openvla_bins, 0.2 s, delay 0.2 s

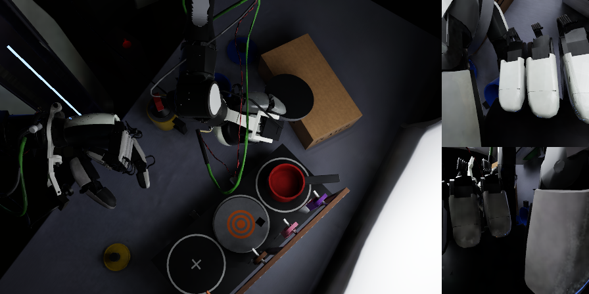R -160 76 621, 36 73 57, -85 51 -12, 45, tips 44 106 70, 47 36 76, 22 74 7, 36 73 -8, 46 74 -26. L 121 -75 749, 71 -60 36, -16 35 92, 8, tips 47 -86 63, 46 -50 66, 24 -71 8, 36 -69 -6, 50 -67 -21. Camera 833, 0 -28 -96

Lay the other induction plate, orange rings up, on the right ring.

135 105 128 136 131 122 114 128 128 128 128 128 128 128 128 128 128 128 128 128 128 128 117 134 118 121 111 128 0 128 128 128 128 128 128 128 128 128 128 128 128 128 128 128
